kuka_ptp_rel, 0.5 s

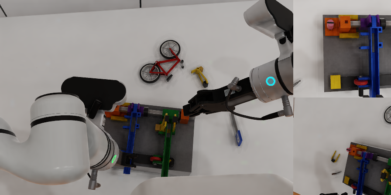R joints 34 69 -119 -101 100 57 34, 307 -70 211, 8 66 -75, 7 -75 -65, 8. L joints -54 -96 -44 -113 -53 90 -254, 253 74 110, 14 -12 -98, -24 -97 9, 13. Camera 87 33 753, 42 -4 -91, -10 -100 0

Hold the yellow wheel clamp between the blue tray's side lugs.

R: PTP_REL {A1 -16.74, A2 0.30, A3 -1.04, A4 -8.96, A5 -18.06, A6 -16.89, A7 -10.17}
R: GRIP(17.5)
L: PTP_REL {A1 18.83, A2 11.77, A3 -7.81, A4 5.11, A5 -16.69, A6 -23.00, A7 31.42}
